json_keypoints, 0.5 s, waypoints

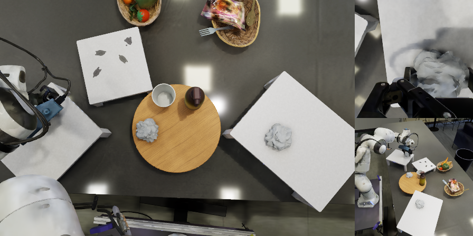R 483 455 120, -2 1 -100, -75 66 2, 78. Camera 425 20 899, 8 2 -100, 8 -100 -1
{"arm": {"points": [484.8, 453.6, 239.6, 520.0, 422.8, 118.6, 446.0, 487.5, 120.5]}}

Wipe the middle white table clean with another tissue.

{"arm": {"points": [488.0, 458.2, 241.3, 509.9, 439.0, 121.3, 465.3, 477.4, 121.4]}}
